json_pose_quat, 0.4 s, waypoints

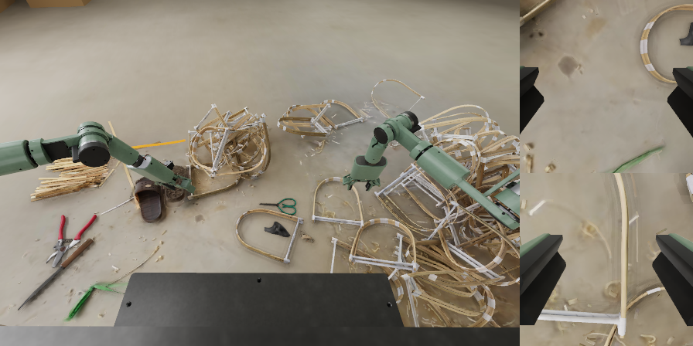R 705 -388 131, 19 -13 -97, -13 -99 11, 56. L 619 258 228, 19 -41 -89, -38 -87 32, 74. Base. Camera 106 -1 899, 66 0 -75, 0 -100 0
{"right": {"position": [0.705, -0.388, 0.131], "rotation": [0.061, 0.991, -0.060, 0.100], "gripper": 0.056}, "left": {"position": [0.619, 0.258, 0.228], "rotation": [0.189, 0.957, -0.172, 0.133], "gripper": 0.074}, "base": [0.000, 0.000, 0.000]}

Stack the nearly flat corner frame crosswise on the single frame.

{"right": {"position": [0.689, -0.416, 0.068], "rotation": [0.067, 0.992, -0.066, 0.084], "gripper": 0.058}, "left": {"gripper": 0.075}, "base": [0.000, 0.000, -0.001]}
